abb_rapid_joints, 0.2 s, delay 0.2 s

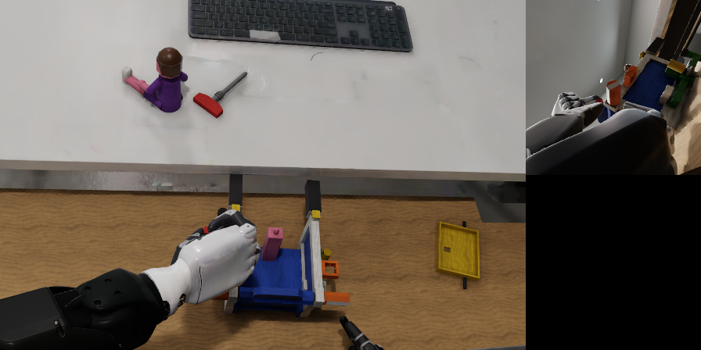R joints 9 -12 35 7 79 -5 -4, 304 -41 -43, 73 49 47, 55 0 -84, 23, tips -22 93 166, -23 137 174, -27 102 120, -46 104 116, -64 103 111. L joints -34 53 -70 -24 112 3 -3, 377 142 59, 85 -4 -52, 0 -100 8, 50, tips -6 83 166, -6 149 177, 7 99 121, 26 105 118, 44 109 116. Camera 8 192 713, 57 -13 -81, -2 -99 14
T_ROB_R: MoveAbsJ [9.3,-11.6,35.4,6.6,78.6,-4.6,-4.3], vmax, fine, tool0;
T_ROB_R: g_MoveTo 22.9;
T_ROB_R: Set_thumb [-21.7,92.5,166.3];
T_ROB_R: Set_index [-22.9,137.1,174.4];
T_ROB_R: Set_middle [-27.0,101.9,120.4];
T_ROB_R: Set_ring [-45.6,104.1,115.9];
T_ROB_R: Set_little [-63.9,102.5,111.1];
T_ROB_L: MoveAbsJ [-34.1,53.3,-70.3,-24.0,112.2,2.8,-3.5], vmax, fine, tool0;
T_ROB_L: g_MoveTo 50.0;
T_ROB_L: Set_thumb [-6.1,82.6,166.2];
T_ROB_L: Set_index [-5.6,149.5,176.6];
T_ROB_L: Set_middle [6.6,99.2,121.4];
T_ROB_L: Set_ring [25.7,105.5,118.1];
T_ROB_L: Set_little [44.3,108.6,115.6];

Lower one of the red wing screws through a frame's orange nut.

T_ROB_R: g_MoveTo 28.2;
T_ROB_R: Set_thumb [-21.7,93.3,166.0];
T_ROB_R: Set_index [-22.8,136.5,174.2];
T_ROB_L: MoveAbsJ [-32.0,51.2,-71.3,-19.1,114.6,5.3,-0.7], vmax, fine, tool0;
T_ROB_L: g_MoveTo 0.0;
T_ROB_L: Set_thumb [-6.2,82.4,166.2];
T_ROB_L: Set_index [-5.6,149.4,176.6];
T_ROB_L: Set_middle [6.6,99.2,121.5];
T_ROB_L: Set_little [44.3,108.6,115.7];
